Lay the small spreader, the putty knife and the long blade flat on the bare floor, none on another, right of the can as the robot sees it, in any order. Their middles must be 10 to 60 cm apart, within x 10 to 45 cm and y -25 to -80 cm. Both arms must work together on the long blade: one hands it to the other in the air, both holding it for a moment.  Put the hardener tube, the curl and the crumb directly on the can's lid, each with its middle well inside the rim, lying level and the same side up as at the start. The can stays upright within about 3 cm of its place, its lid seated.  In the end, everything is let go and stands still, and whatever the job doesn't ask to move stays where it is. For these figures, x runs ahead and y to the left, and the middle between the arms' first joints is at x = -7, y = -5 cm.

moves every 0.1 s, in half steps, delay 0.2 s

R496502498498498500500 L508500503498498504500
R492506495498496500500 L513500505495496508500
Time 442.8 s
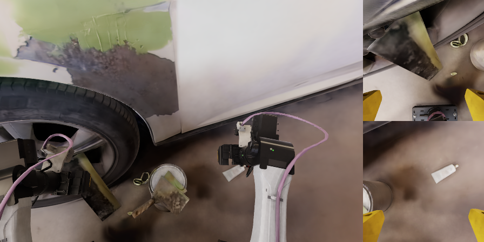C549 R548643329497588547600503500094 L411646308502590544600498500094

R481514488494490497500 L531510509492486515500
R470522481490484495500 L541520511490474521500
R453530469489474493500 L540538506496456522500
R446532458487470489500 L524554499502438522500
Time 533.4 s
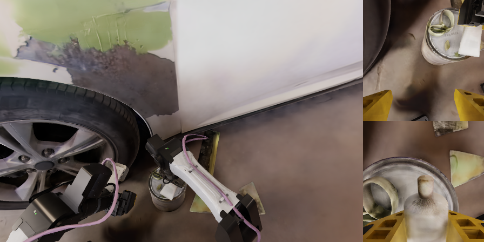C549 R496676323510598516587498451035 L452655302530583548593487464070

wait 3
R504510502498504500490
R507518507498508500490
R509528507498510500490
R510540505498510500490
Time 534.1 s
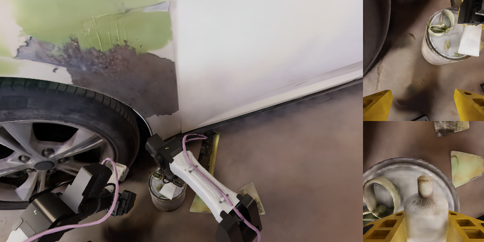C549 R495676324510598517587500451035 L452655302530583548593487464070

R512542501496508498490
R510536499496506498490
R508522501
R508518499
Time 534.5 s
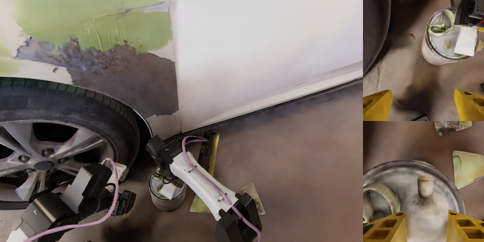C549 R495679324510598517586500448035 L452655302530583548593487464070

R510516497494502497490
R511516495494502495490
R511516495494502495514
R511516495494502495511
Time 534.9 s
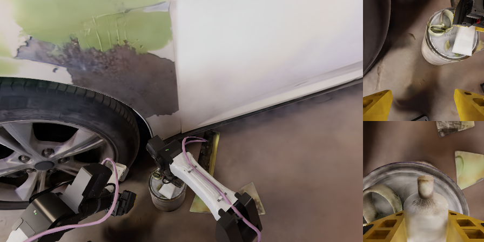C549 R495680325509598517585501448035 L452655302530583548593487464070

R506512497496500498508
R504508498
R502508498
R502506498
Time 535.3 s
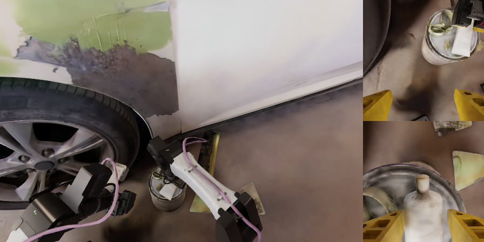C549 R496681324510598516585500447046 L452655302530583548593487464070

R500506498
R500506498
R500496498
R500488498
R502464496
R502440498
R525410497508500505524
R547392491515500510524
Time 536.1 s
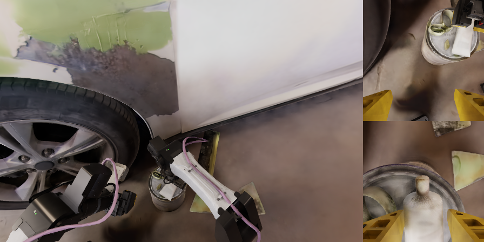C549 R496679325511598515585499447046 L452655302530583548593487464070

R580380483523498515513
R597362476530496519500
R568390481526494517500
R530430485517492512500
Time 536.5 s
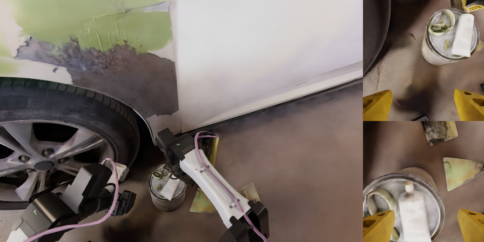C549 R507666324507597522583507444070 L452655302530583548593487464070

R497470492505488507500
R488486497502490504500
R488484499502492504500
R490482497504494504500
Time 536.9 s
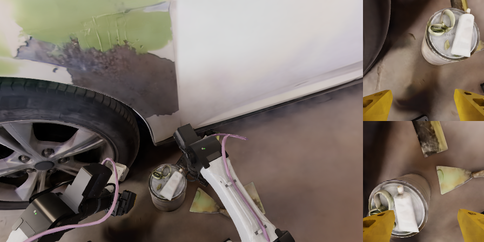C549 R512659323504596528583512445070 L452655302530583548593487464070

R490482499504496504500
R492486499504496504500
R496490500
R498496500
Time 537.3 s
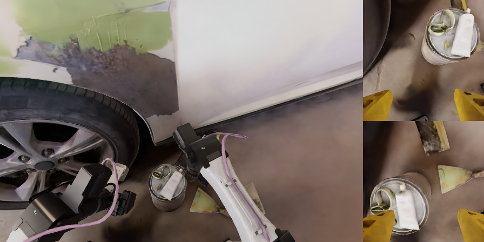C549 R511657323502596528584514447070 L452655302530583548593487464070

R500496500
hold
hold
hold
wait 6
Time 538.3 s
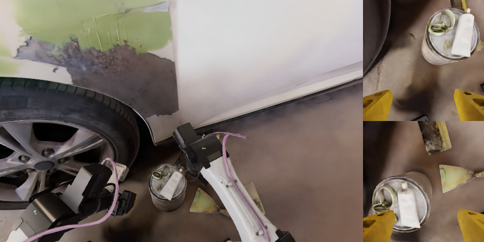C549 R511657323501596529584515448070 L452655302530583548593487464070

hold
hold
hold
hold
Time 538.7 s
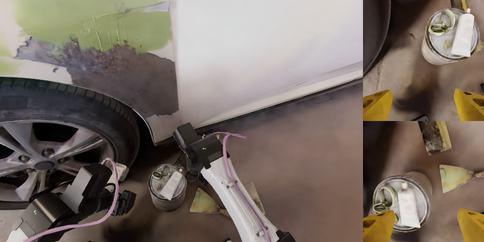C549 R511657323501596529584515448070 L452655302530583548593487464070

hold
hold
hold
hold
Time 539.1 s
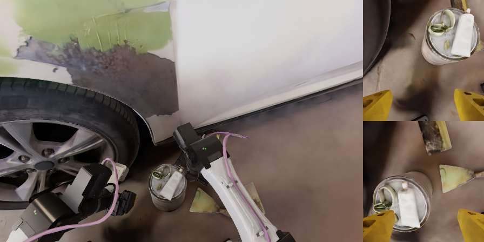C549 R511657323501596529584515448070 L452655302530583548593487464070

done
